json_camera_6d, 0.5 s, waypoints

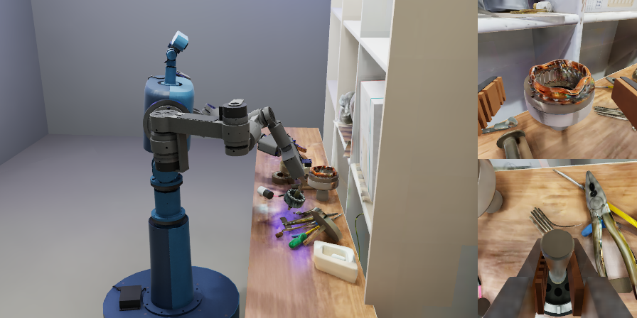R 232 80 1821, 45 77 45, 1 50 -86, 11. L 236 -25 2029, 81 34 -48, -57 29 -77, 68. Base. Camera 844, 0 -94 -34
{"right": {"position": [0.232, 0.080, 1.821], "rotation": [0.892, -0.396, -0.220, 0.011, 0.504, -0.864], "gripper": 0.011}, "left": {"position": [0.236, -0.025, 2.029], "rotation": [0.120, -0.896, -0.427, -0.571, 0.289, -0.768], "gripper": 0.068}, "base": [0.000, 0.000, 0.000]}

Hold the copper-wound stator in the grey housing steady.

{"right": {"position": [0.296, -0.073, 1.875], "rotation": [0.666, -0.743, 0.064, 0.465, 0.347, -0.815], "gripper": 0.000}, "left": {"position": [0.236, -0.025, 2.029], "rotation": [0.120, -0.896, -0.428, -0.571, 0.290, -0.768], "gripper": 0.068}, "base": [0.000, 0.000, 0.000]}
